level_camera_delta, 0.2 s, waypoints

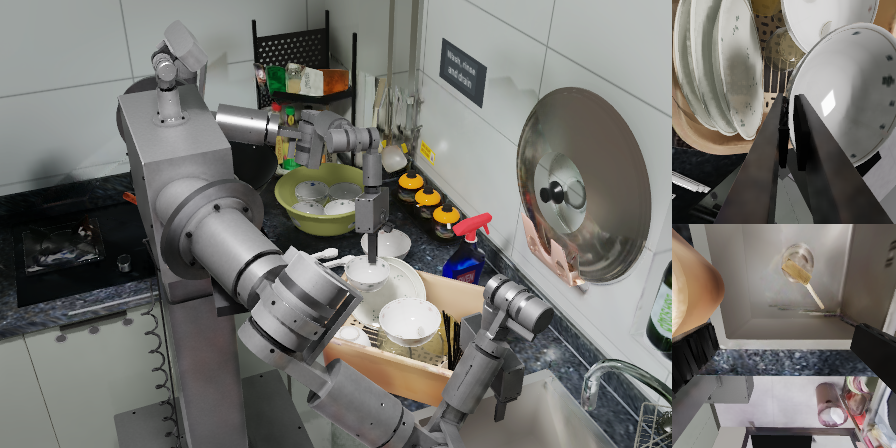R 312 1161 1057, 5 100 3, 37 1 -93, 96. L 93 1114 1479, 2 93 -36, -29 -34 -89, 5. Camera 1352, 0 56 83, 100 0 0

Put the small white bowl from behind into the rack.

L469535427501515496495
